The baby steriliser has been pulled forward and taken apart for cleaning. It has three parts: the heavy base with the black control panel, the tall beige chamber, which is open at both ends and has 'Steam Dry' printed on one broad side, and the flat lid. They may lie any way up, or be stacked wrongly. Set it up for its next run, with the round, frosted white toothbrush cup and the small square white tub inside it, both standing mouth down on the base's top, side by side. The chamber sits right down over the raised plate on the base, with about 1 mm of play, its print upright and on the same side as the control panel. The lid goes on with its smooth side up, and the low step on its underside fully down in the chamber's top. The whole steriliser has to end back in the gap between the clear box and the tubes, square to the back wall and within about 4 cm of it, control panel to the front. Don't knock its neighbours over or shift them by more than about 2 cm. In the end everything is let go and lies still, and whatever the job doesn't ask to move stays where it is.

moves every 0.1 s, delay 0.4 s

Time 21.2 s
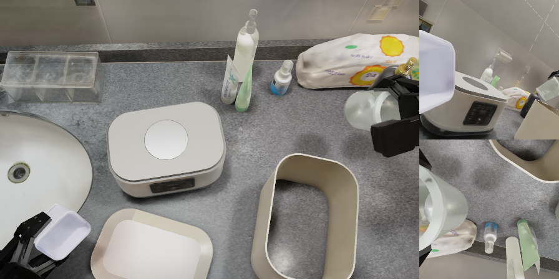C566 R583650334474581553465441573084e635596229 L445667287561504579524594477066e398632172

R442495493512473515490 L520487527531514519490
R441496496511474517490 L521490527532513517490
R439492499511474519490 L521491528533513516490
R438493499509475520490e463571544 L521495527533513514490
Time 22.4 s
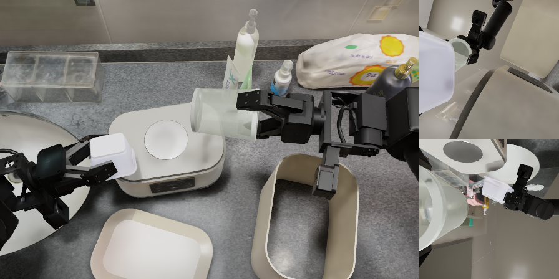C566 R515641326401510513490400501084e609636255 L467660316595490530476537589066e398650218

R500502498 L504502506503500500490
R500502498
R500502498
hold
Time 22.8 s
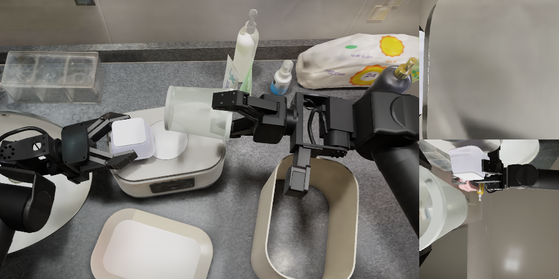C566 R506640326401500511500400500084e601641258 L474664326597486520480502598066e410658230

Re496504499
Re496504500
hold
hold
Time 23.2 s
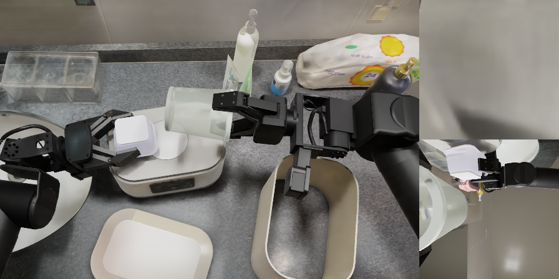C566 R506641325401500511500400500084e601641257 L475664327597486520480500598066e412658232

hold
L500504500
L500508500
L500510500
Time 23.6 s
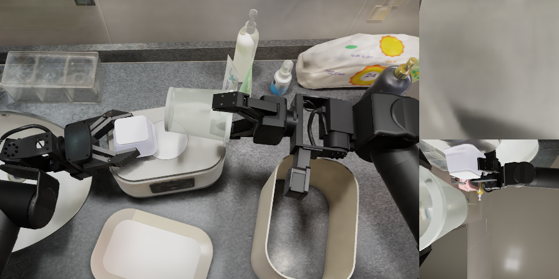C566 R506641325401500511500400500084e601642257 L474665327597486520480500598066e412658232

L501510500
L501508500
L501507500
L501503500500500500528
L501501500500500500528
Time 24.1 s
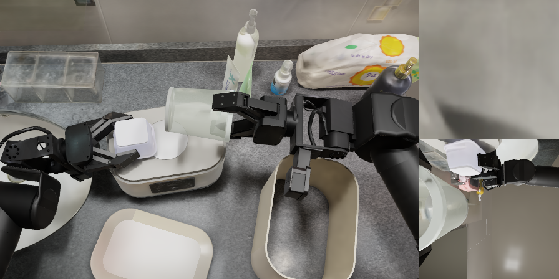C566 R506641325401500511500400500084e601642257 L474668327597486520479500598066e412659232

L501500499500500500525e496497502
L501501499500500500509e496497502
hold
hold
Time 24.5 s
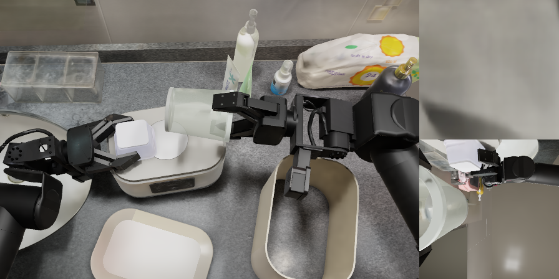C566 R506641325401500511500400500084e601642257 L474670327597486521479500598077e413659233

hold
hold
hold
hold
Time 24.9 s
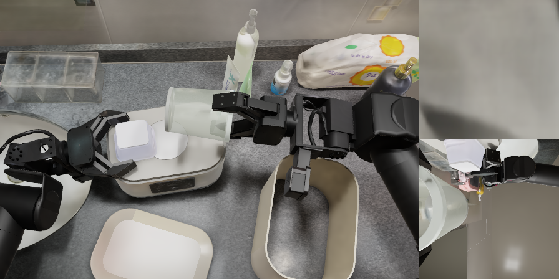C566 R506641325401500511500400500084e601642257 L474670327597486521479500598094e412658233

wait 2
L497491500499501499507
L495482499497501499508
L495472499490501500511
L495468498484502499507
L498466496476504498500
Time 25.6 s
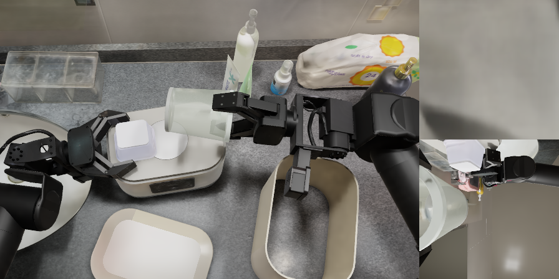C566 R506641325401500511500400500084e601642257 L474669327597486520480501598095e411657233

L500468497469505498500
L504469498467505498500
L506471499466505498500
L509476499465505498500e494482524
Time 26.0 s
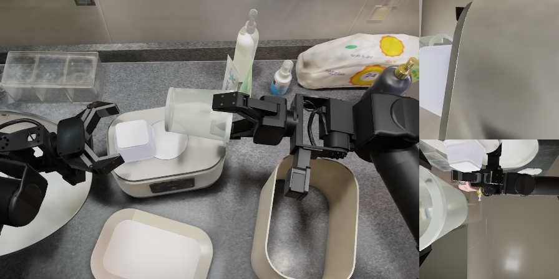C566 R506641325401500511500400500084e601642257 L472659327597487521482521596106e405653232

L510478501466504498500e500486526
L513485501465503498500
L517487501465502497500
L521491501467502497500
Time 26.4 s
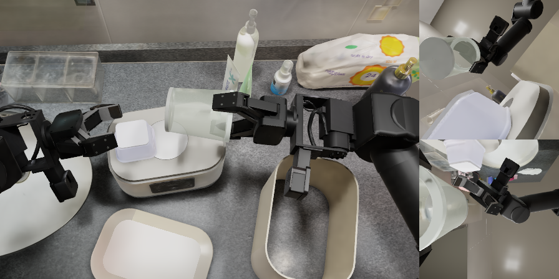C566 R506641325401500511500400500084e601642257 L475647326598492520492571570106e399646239

L524495501469502497500
L529500500476502498500
L533503500483502499500
L535501498491501500500
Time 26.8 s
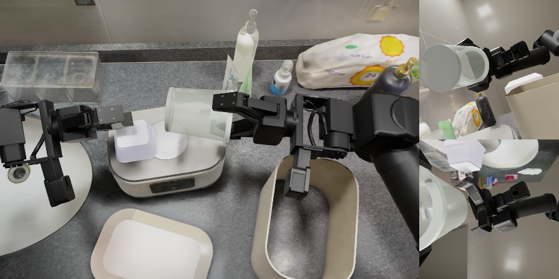C566 R506641325401500511500400500084e601642257 L481641326598497520498596526106e402644248

L534500499497501500500
L527499497
L521500498
L511499499
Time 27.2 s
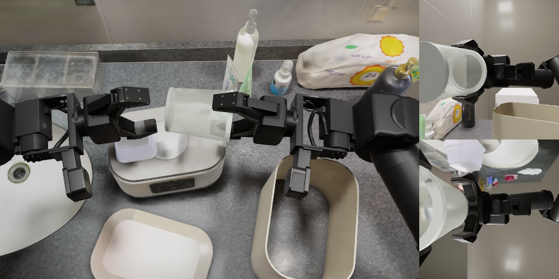C566 R506641325401500511500400500084e601642257 L492641327598499519500600501106e406645252

L505499499
hold
hold
hold
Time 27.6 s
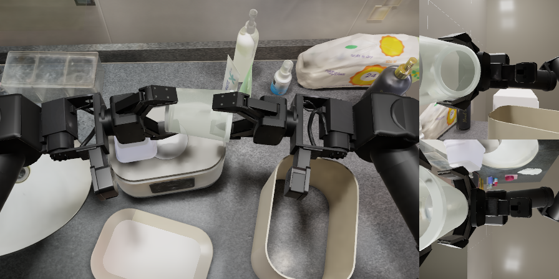C566 R506641325401500511500400500084e601642257 L502641327598499518501600500106e410647253

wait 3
L500500500500500500460
L501500500500500500460
L501500500500500500460
L500500500500500500460
L500500500500500500460
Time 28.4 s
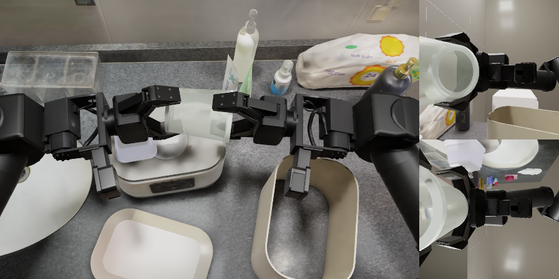C566 R506641325401500511500400500084e601642257 L502641327598499518501600500099e410647253

L500500500500500500460
R500500500500500500524 L500500500500500500460
R500500500500500500524
R500500500500500500521
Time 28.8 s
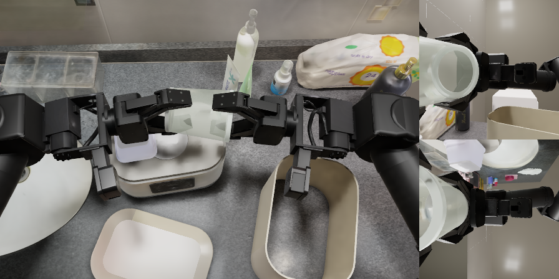C566 R506641325401500511500400500084e601642257 L502641328598499518501600500076e410647254

R500500500500500500508
R511500498
R522500496500499499500
R530503491497496494500 L500500501502500506490
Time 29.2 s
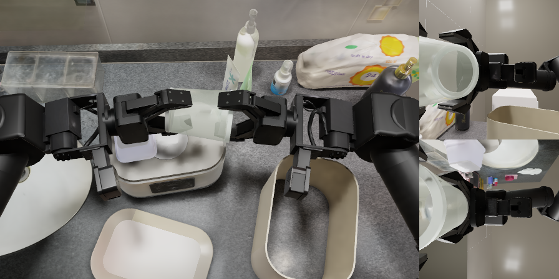C566 R506641325401500511500400500102e601642257 L502641327598499518501600500076e410647254

R529504487495493490500 L500502502503501512490
R521504483493488484500 L500501502505502518490
R514506479491485479500 L500502502506502522490
R509508479490484474500 L500501502508503524490
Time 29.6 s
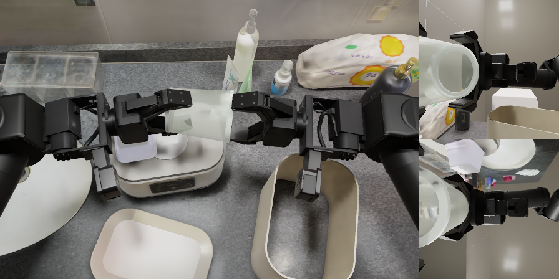C566 R512641323400502508498400501107e603640257 L502642328598501518499600500076e410646254

R508509479489484472500 L500503503508503526490
R508510479489486471481 L500504503508503526490
R510512479490487470481 L501503502508503526490
R512513476490488469460 L501505503508503526490
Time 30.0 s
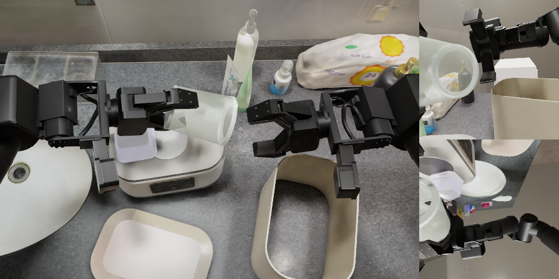C566 R520644315404525489474404511107e609629262 L502644329595527517471596506076e407640258

R512513475491490469466 L502504502507504525490
R515514474491493469464e502485503 L501506502507504526490
R517514474491495469479e502489501 L501507503508503526490e522485520
R516515475491498470489 L502508503508503526490e525487519
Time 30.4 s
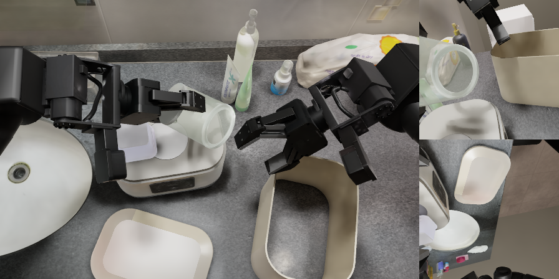C566 R524649306426558465434426516087e610615269 L501647330578560518437576515076e408631266

R516515476491500471500 L502510503507503525490
R515513481492501476500 L501510504507503525490
R512511486494502480500 L500510504506503524490
R506505493497501489500 L501508503505502520490
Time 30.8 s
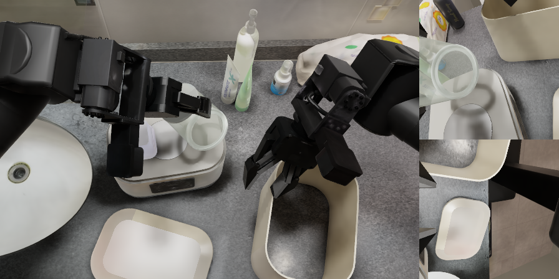C566 R531657294466580450406471517047e610608271 L500651331546586522412541524076e416623276

R502500498500500497500e499486504 L500507502504502516490
R501499501e500487503 L500504501503501509490e507487506
R502498503 L500501500501500503490e500490503
R501498502 L499499501
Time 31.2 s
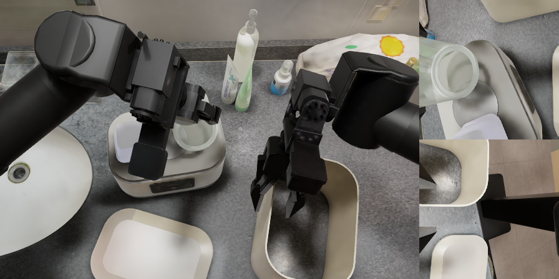C566 R536662289487581443402498520046e610606272 L500655332519594527405511529076e424618282

R500498502
R500499501
hold
hold
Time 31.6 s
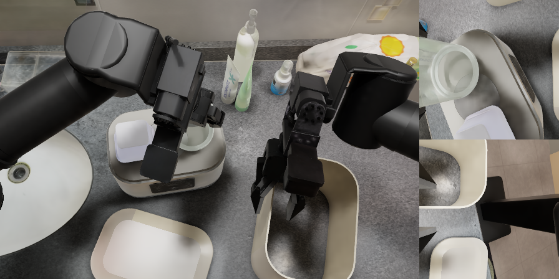C566 R536662288488582443402499520046e610603273 L500656333509595529405500530076e427614284

hold
hold
R501509500 L500504500
R501517500 L499508500
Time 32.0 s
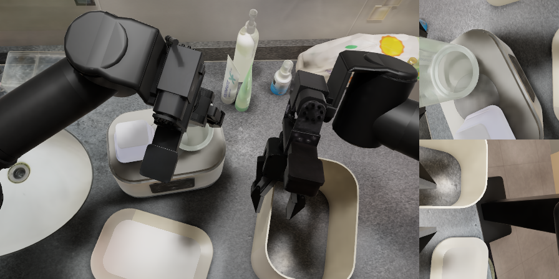C566 R536661289488582444402499520046e610603273 L500656333509595529405500530076e427614284

R501525499 L499512499
R500530497 L498513499500500500490e494498499
R500528497 L498511499e493496499
R500524496e494505504 L497507500
R500514497e496500503 L499504499501500500528
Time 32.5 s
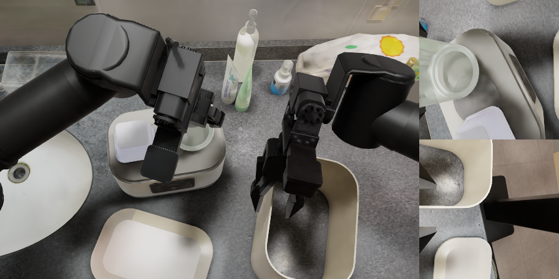C566 R537666290488583445402499520046e609604273 L500658333509595530405500530076e427614284

R502505499 L499502499500500500528
L499502499500500500525
L499501500500500500509
hold
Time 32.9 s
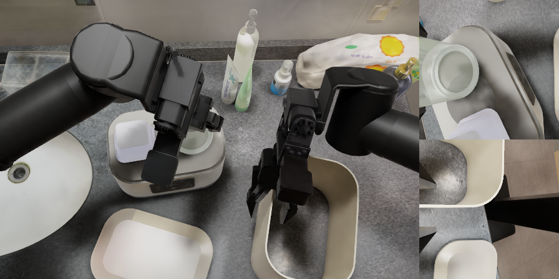C566 R536675289487582444402499520046e607607274 L500661333509595530405500530077e426614284

hold
hold
hold
hold
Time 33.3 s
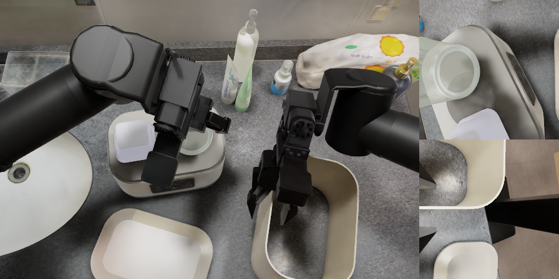C566 R537675289488582444402499520046e607607274 L500662333509595530405500530104e425614284

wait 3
R500500500500500499460 L499490498
R500500500500501499460 L499480496
R500500500500500500465 L493471493500500499500
R500500500500500500485 L486468488499500497500
L474472482497500495500e463482490
Re499493503 L467478476496500494500e454484483
R500491500e501488502 L457491470496500493492
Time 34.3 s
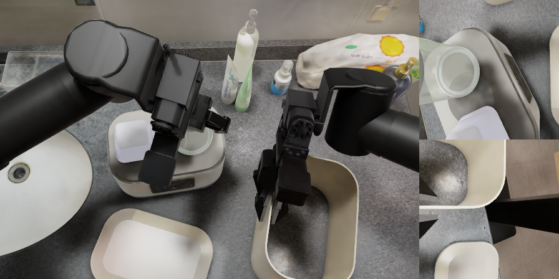C566 R537675289488582444402499520003e607606275 L499656330510595529405501530104e422612283

R501481500 L454501465495500491492
R500465502500502500498 L452513462493500492472
R499456505501503501498 L455519462493500492476
R498446508502505501498 L458528463494500492465
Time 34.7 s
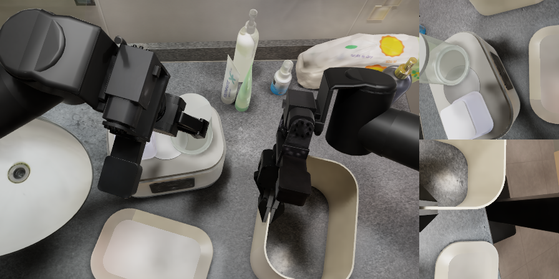C566 R537675289488582444402500521003e607604275 L487647320519595524405512531103e407608275

R498442509501507500498 L459533465494500493477
R496439513501511501498 L464541466494500493485
R494439515502513501498 L468545469494499493500
R491441519502515500498 L474551471493500494500e485506464
